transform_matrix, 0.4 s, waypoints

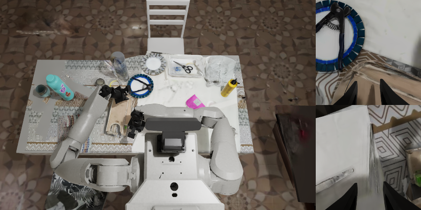R 283 183 74, -30 9 -95, 32 95 -1, 33. L 502 257 122, 17 -52 -84, -96 -28 -2, 29. Camera -15 51 1409, 34 0 -94, 1 -100 1
right matrix: -0.900 0.318 -0.299 0.283 0.303 0.948 0.094 0.183 0.314 -0.006 -0.950 0.074; gripper: 0.033
left matrix: 0.225 -0.959 0.174 0.502 -0.806 -0.283 -0.520 0.257 0.548 -0.023 -0.836 0.122; gripper: 0.029

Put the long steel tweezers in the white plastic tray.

right matrix: -0.910 0.275 -0.311 0.267 0.260 0.961 0.089 0.190 0.324 0.000 -0.946 0.068
left matrix: 0.225 -0.959 0.174 0.503 -0.806 -0.284 -0.520 0.257 0.548 -0.023 -0.836 0.122; gripper: 0.031
